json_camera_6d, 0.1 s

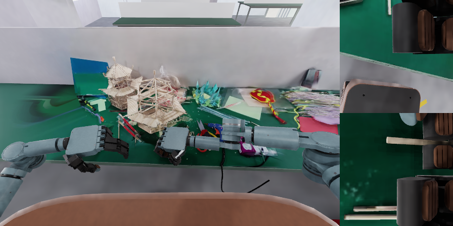R -12 200 628, 10 77 63, 75 35 -56, 6, tips -72 -83 98, -67 -95 100, -46 -107 101, -14 -82 62, 5 -92 53. L -240 181 535, 5 74 67, 83 -41 39, 95, tips -78 63 115, -96 170 113, -73 184 109, -12 82 61, 8 91 53. Base. Camera 596, 0 -72 -70
{"right": {"position": [-0.012, 0.200, 0.628], "rotation": [0.652, -0.528, 0.545, 0.752, 0.352, -0.558], "gripper": 0.006, "thumb": [-0.072, -0.083, 0.098], "index": [-0.067, -0.095, 0.100], "middle": [-0.046, -0.107, 0.101], "ring": [-0.014, -0.082, 0.062], "little": [0.005, -0.092, 0.053]}, "left": {"position": [-0.240, 0.181, 0.535], "rotation": [-0.557, -0.536, 0.634, 0.829, -0.406, 0.385], "gripper": 0.095, "thumb": [-0.078, 0.063, 0.115], "index": [-0.096, 0.170, 0.113], "middle": [-0.073, 0.184, 0.109], "ring": [-0.012, 0.082, 0.061], "little": [0.008, 0.091, 0.053]}, "base": [0.000, 0.000, 0.000]}

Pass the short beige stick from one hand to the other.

{"right": {"position": [-0.014, 0.186, 0.614], "rotation": [0.651, -0.524, 0.549, 0.753, 0.357, -0.553], "gripper": 0.006, "thumb": [-0.072, -0.083, 0.098], "index": [-0.067, -0.095, 0.100], "middle": [-0.046, -0.107, 0.101], "ring": [-0.014, -0.082, 0.062], "little": [0.005, -0.092, 0.053]}, "left": {"position": [-0.240, 0.181, 0.535], "rotation": [-0.557, -0.535, 0.635, 0.829, -0.406, 0.385], "gripper": 0.095, "thumb": [-0.078, 0.063, 0.115], "index": [-0.097, 0.170, 0.112], "middle": [-0.073, 0.184, 0.109], "ring": [-0.012, 0.082, 0.061], "little": [0.008, 0.091, 0.053]}, "base": [0.000, 0.000, 0.000]}
